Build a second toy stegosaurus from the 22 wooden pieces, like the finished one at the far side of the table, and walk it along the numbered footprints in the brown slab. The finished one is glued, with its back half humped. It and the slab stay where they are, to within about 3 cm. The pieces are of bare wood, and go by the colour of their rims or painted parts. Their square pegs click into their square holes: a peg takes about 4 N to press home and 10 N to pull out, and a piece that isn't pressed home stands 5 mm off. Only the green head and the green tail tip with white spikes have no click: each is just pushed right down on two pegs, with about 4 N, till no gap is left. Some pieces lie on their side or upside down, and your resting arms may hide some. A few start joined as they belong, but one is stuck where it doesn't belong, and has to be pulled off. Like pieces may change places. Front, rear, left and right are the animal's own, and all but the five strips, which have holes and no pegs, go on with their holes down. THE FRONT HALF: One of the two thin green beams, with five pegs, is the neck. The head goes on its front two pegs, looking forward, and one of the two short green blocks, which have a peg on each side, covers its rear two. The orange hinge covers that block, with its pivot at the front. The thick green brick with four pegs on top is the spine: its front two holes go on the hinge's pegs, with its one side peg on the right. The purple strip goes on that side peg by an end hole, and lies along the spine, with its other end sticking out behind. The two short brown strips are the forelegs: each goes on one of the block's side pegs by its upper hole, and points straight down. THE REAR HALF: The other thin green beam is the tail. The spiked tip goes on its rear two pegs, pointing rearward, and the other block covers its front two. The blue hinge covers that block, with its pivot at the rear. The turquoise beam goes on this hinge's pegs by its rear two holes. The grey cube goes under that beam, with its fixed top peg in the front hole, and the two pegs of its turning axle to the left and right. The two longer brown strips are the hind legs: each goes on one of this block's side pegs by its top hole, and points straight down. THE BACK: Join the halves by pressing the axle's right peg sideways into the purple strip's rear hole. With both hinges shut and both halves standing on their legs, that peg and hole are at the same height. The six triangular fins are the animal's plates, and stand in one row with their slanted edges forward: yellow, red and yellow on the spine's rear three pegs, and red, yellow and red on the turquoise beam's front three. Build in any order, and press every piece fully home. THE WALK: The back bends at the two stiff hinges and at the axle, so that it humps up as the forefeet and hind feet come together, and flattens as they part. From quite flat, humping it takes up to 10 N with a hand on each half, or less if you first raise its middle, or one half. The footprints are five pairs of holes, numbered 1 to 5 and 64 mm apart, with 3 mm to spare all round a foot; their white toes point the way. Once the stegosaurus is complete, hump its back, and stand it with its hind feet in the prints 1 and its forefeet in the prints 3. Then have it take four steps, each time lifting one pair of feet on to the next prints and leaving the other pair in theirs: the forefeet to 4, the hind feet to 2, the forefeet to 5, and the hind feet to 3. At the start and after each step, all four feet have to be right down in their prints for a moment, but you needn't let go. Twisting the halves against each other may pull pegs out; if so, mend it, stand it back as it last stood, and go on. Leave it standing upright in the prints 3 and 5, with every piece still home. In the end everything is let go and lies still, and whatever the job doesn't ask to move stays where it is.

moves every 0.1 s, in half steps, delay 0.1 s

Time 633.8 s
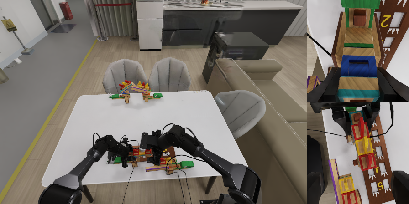C546 R495665323459590512504489599079 L473695328548587510487496599032

R506570492493482480500 L516494453490506492490
R504564492491488482500 L516490459490506492490
R502560492491492482500 L516488461488506493490
R504560492489494483500 L516486463488506493490
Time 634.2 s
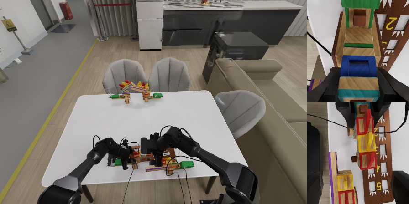C546 R496671323463593508494489599079 L473696327549587511486496599032

R504556492489494483500 L514486463488506493490
R503552490489496485500 L512486463488506493490
R503550490489498485500 L512488467490504494490
R503550488489498485500 L510494470490504496490
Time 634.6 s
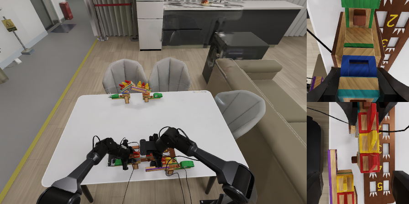C546 R496675323466594506491490599079 L474694326550586510487496599032

R503550488489498485500 L505498478490504497490
R503548488489498485500 L503500488494502498490
R505542488491498488500 L500500494
R505536488491498488500
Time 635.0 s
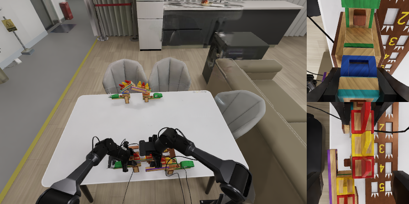C546 R495677323468595505490492599079 L475694323552586506489500599032

R505534488491498490500
R505532488491500490500
R505532488491500490500
R505526488493500490500
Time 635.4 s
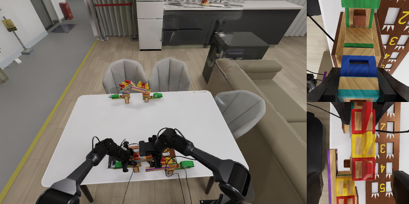C546 R495679323469595503489493599079 L475694323552585506488500599032

R506518490494500492500
R506508492496500496500
R504504496
hold
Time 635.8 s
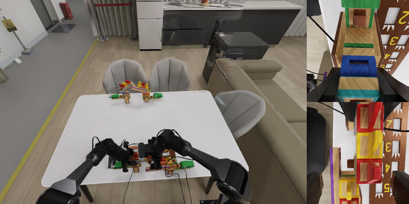C546 R496681321472596501489495599079 L475694323552585506489500599032

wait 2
R498516496496502496500 L498504500
R494530492492502492500 L496506498
R494528492494500494500 L496504498
R494530496494500494500 L496504500
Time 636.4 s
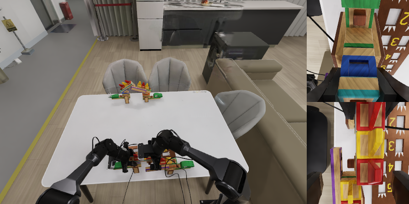C546 R496685321475597499490499599079 L475695322552585505489501599032

R494528498496498494500 L498504500
R492528500496498496500 L498504500
R494518500
R494508502 L498504504
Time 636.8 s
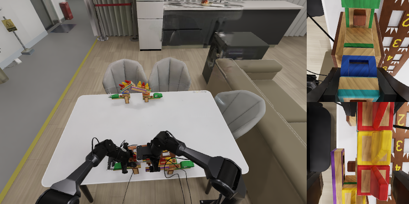C546 R495689320479598496489502599079 L474695321552585504490501599032

R494502500 L496506502
R496500500 L496506502
R496498500 L494506502
R496498500 L494506504502496502490
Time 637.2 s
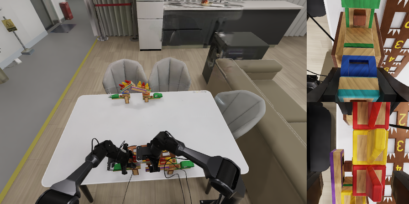C546 R495690320479598496489502599079 L474696320552585504490502599032

R496498500 L494508504
L496508504
L494510502
L494510502
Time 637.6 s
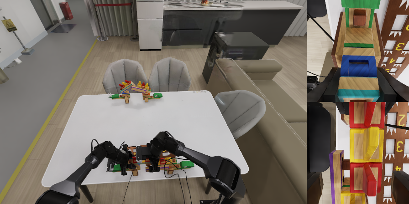C546 R495690320478598496489502599079 L473697319552586504489502599032

L494510502
L496506504
L498504506
L498504506
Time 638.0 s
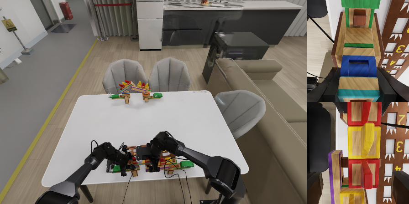C546 R495690320478598496489502599079 L473698319552586504489502599032

L498502506
L498502506
L498502506
L498502504
hold
